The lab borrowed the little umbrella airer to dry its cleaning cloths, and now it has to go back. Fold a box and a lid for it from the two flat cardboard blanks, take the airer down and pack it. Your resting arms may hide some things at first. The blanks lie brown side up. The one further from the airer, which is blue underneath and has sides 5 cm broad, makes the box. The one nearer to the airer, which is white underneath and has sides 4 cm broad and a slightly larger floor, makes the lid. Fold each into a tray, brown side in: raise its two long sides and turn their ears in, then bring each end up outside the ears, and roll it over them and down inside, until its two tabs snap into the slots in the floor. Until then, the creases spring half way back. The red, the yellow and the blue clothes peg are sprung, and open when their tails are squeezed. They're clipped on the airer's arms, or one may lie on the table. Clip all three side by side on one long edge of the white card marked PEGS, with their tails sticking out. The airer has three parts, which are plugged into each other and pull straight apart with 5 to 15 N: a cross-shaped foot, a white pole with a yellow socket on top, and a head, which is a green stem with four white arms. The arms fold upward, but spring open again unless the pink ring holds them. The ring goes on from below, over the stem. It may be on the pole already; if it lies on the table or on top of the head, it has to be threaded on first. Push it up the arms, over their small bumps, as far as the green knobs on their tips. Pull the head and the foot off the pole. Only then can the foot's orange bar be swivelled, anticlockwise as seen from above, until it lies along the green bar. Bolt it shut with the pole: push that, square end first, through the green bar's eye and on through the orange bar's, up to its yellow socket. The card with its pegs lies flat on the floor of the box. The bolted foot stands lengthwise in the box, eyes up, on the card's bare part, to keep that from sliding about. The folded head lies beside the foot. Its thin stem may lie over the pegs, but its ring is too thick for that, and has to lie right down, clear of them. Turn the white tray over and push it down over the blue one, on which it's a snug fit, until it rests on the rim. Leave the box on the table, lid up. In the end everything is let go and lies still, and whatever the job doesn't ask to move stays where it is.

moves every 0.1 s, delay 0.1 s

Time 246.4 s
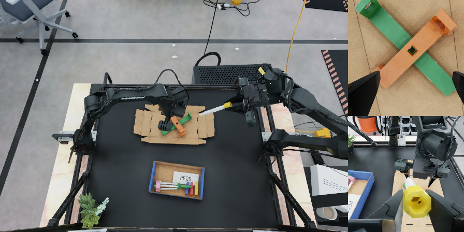C566 R548682339410543500501501600022 L497742351521598495478500402076

hold
hold
hold
hold
hold
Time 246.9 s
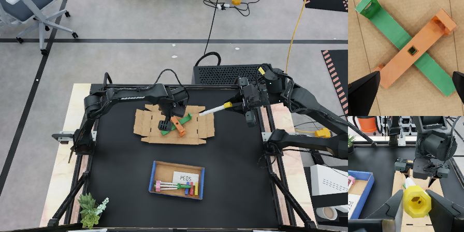C566 R548682339410543500501501600022 L497742351521598495478499402076

L503504499
L507509499
L509512499
L509511498
L508509499
L508509499
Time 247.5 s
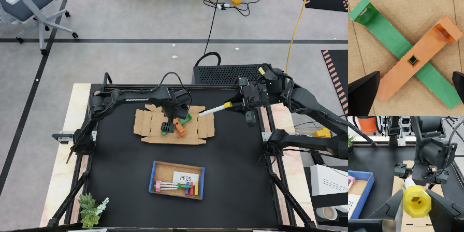C566 R548682339410543500501501600022 L500746350521598495478499402076

L507508499
L504505499
L502505500
L501507500
L501508501
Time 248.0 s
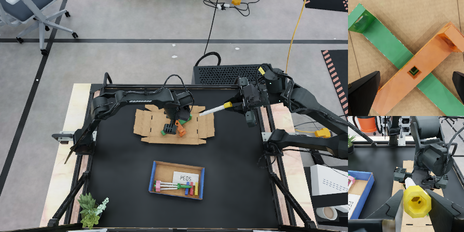C566 R548682339410543500501501600022 L503750350521598495478500402076

L500508501
L500507500
L500506500
L500506500
L500505500
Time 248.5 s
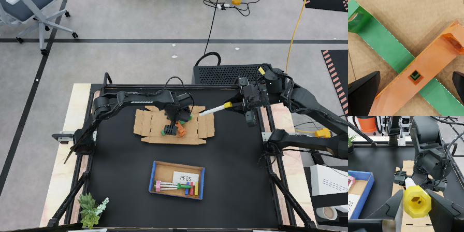C566 R548682339410543500501501600022 L503752350521598495478500402076

L500505500
L500506500
L501505500
L500504500
L500504500
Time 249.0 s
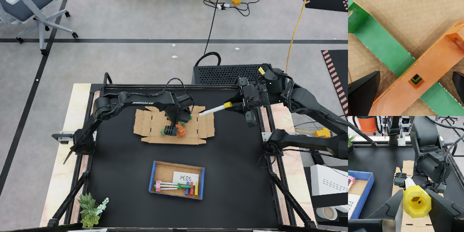C566 R548682339410543500501501600022 L503755350521598495478500402076

L499505500
L500506500
L500506500
L499504500
hold
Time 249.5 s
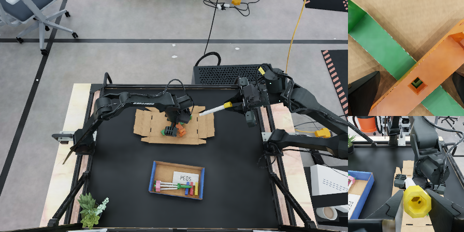C566 R548682339410543500501501600022 L504757350521598495478500402076

L499501500500500500460
L499502500500500501460
L499502500500500501460
L500501500500500500478
L500501500500500500487
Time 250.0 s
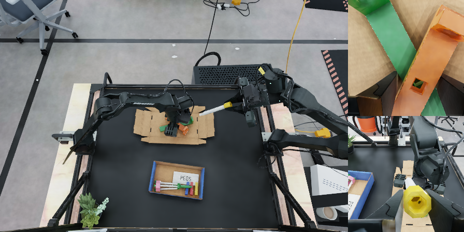C566 R548682339410543500501501600022 L504757349521598495478499403039

L499501500500500500491
L499500500500500500494
L500500501500500500495
L500500500500500500495
L500500500500500500505
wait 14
L500500500500500500518
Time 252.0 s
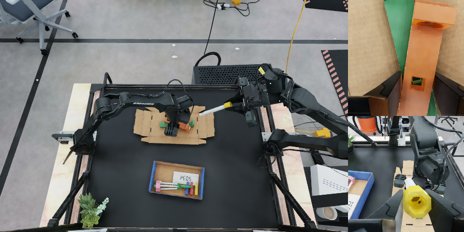C566 R548682339410543500501501600022 L504757350522597495478500402031

L500500500500500500518
L500500500500500500513
hold
hold
hold
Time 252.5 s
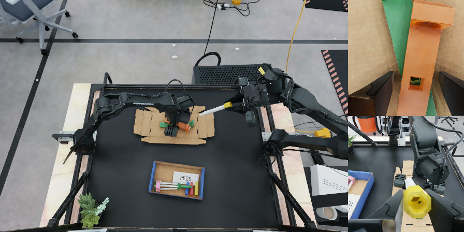C566 R548682339410543500501501600022 L504757349522597495478500402047

hold
L503500499
L505499498
L506499498
L506499498
L506499498
L506499499
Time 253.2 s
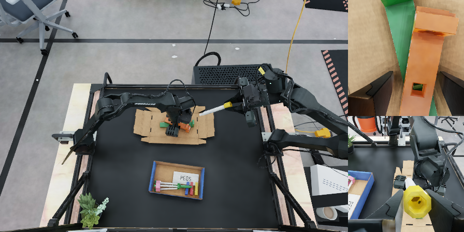C566 R548682339410543500501501600022 L505757350521598495478500402048

L507499498
L506499498
L506499498
L506499498
L506499498
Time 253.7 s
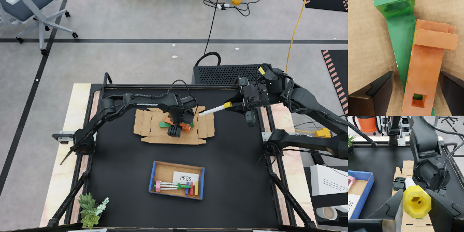C566 R548682339410543500501501600022 L508757349521598495478500402048

L506498498
L505499499
L503499499
L502499499
L501499499500500500460
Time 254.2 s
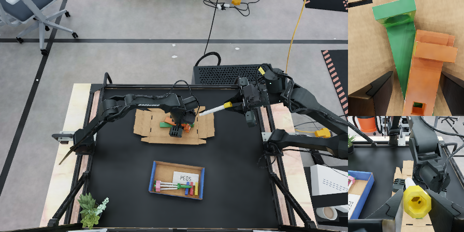C566 R548682339410543500501501600022 L509757349521598495478500402048

L501499499500500500460
L501499499500500499465
L501499499500500500475
L500500500500500500475
L501499500500500499475
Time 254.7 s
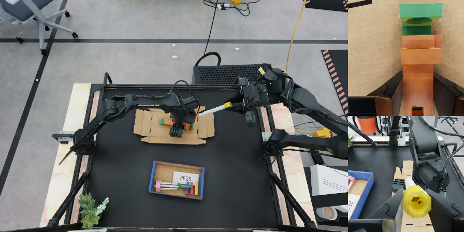C566 R548682339410543500501501600022 L510757349521598495478500402026

hold
hold
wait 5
R500500500 L500494500
R500498501 L500488500
L500485500
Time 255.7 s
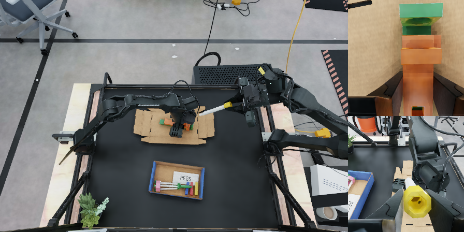C566 R548682340410543500501501600022 L510756348521598495478500402026

L500484499
L499485498499500499490
L499484499499499498490
L499485499
L499485499500499498490
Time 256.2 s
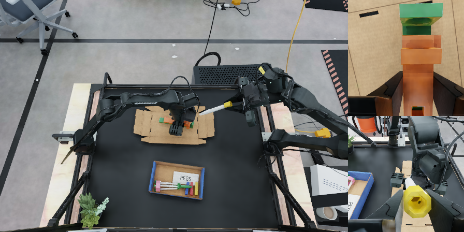C566 R548681340410543500501501600022 L509748348523597494479499402026

L500490499
L499491497499499493490
L498488495499497487490
L498489495499497488490
L498489495498496488490
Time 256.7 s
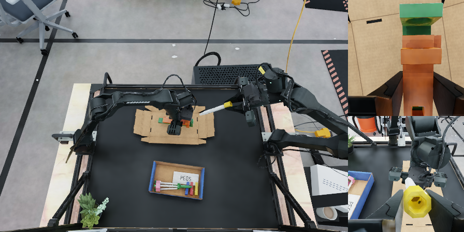C566 R548681340410543500501501600022 L509743347532595494481500402026

L498488494498496486490
L498490494499497488490
L498489495499496488490
L496488494498496486490
L497489494499497487490
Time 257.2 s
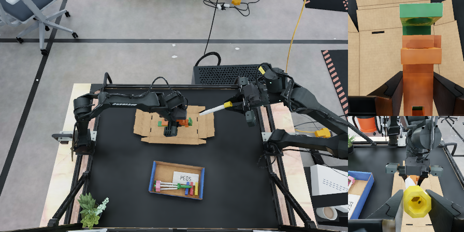C566 R548681340410543500501501600022 L507737344553585495489502401026

L497488494499497488490
L496488493498496487490
L497489495498496488490
R496504500 L498491495499497490490
R491507500 L498492496500498492490
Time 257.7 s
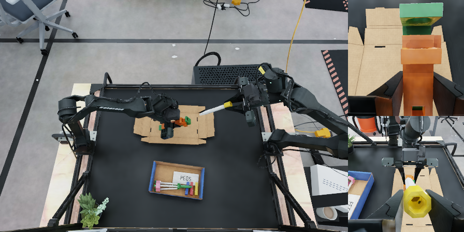C566 R548681340410543500501501600022 L506732341570571497496500400026

R489509500 L498493497499498493490
R491508500 L499494497499498494490
R492507500 L499495498499499495490
R493507501 L498496498499499495490
R494506501 L499496498500499496490
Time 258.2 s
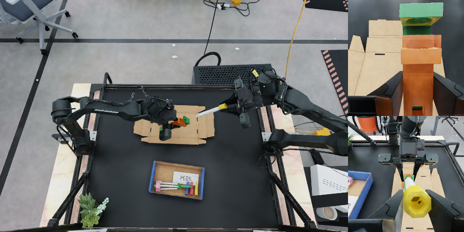C566 R544685339410543500500500600022 L506729340578563499498500400026

R495504500 L500498499
R495504500500500501490
R495504500
R495505500
R495504500
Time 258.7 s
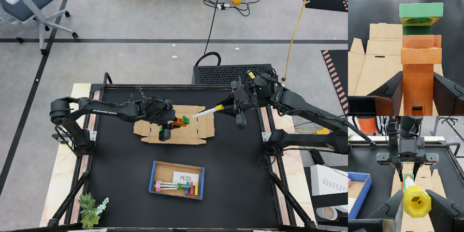C566 R541688340409542500500500600022 L505728339579561499499500400026

R496504501
R496504500
R496504500
R496503500
R496503500
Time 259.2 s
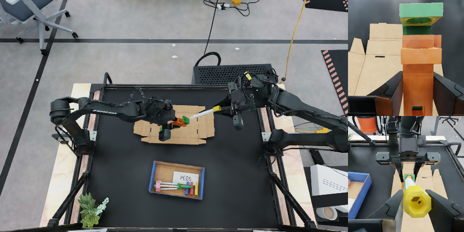C566 R539689339409542500500500600022 L505728339579561499499500400026

R496503501
R497504500
R496504500
R496504500
R498502501
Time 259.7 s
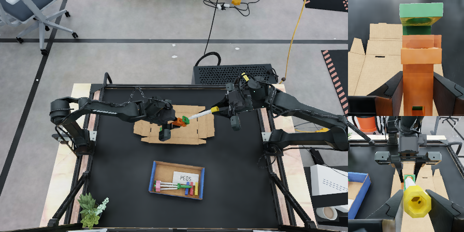C566 R537691339409542500500500600022 L505728339579561499499500400026

hold
hold
hold
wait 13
R498502500500501499490
R497503500
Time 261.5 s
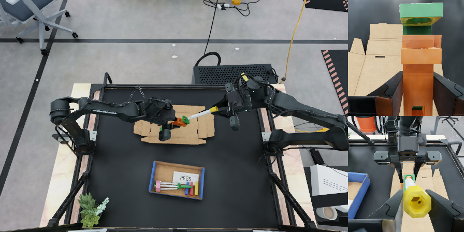C566 R537691340410543500500500600022 L506728339580561499499500400026

R497504501501501499490
R497504501501501499490
R496505501
R496505500
R495505500
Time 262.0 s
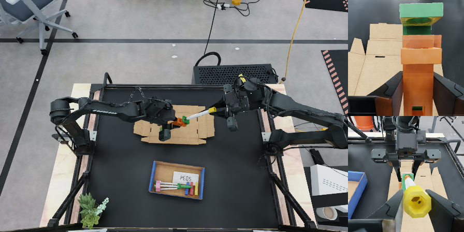C566 R535693340410544502502499600022 L506728339580561499499500400026

R495505500
R495505500
R494506500
R490510500
R486513500
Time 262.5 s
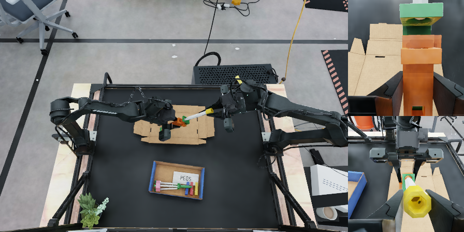C566 R532696340410544502502499600022 L506728339580561499499500400026

R484514500
R483514500
R478519501
R476521501
R478520500
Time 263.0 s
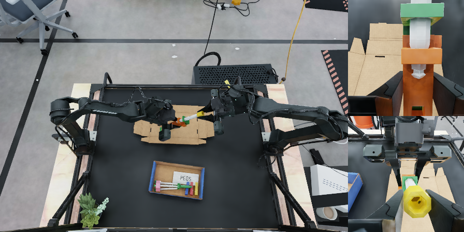C566 R523704340410544502502499600022 L505728339579561499499500400026

R482515500
R485513500
R487510500
R490509500
R492507500
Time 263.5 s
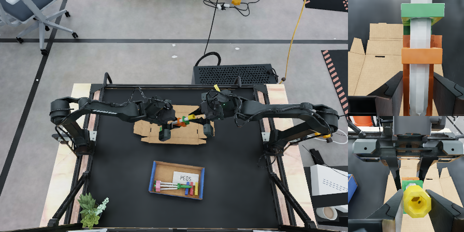C566 R515711340410544502502499600022 L505728339579561499499500400026

R494506500
R495504500
R496503500
R496503500
R496503500
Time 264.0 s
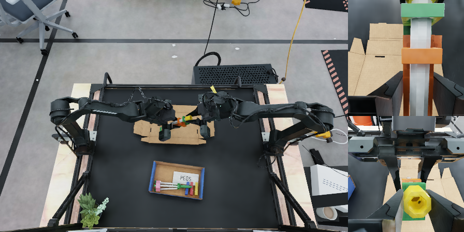C566 R512713340410545502502499600022 L505728339579561499499500400026

R496503500
R497503500
hold
hold
hold
